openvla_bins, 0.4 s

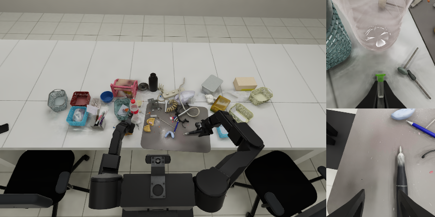R 249 170 1266, -52 56 64, -19 -81 56, 45. L -237 128 1368, 20 -3 98, 93 32 -18, 8. Camera 1212, 3 -57 -82

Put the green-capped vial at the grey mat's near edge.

128 128 128 128 128 128 117 125 121 104 128 127 128 0
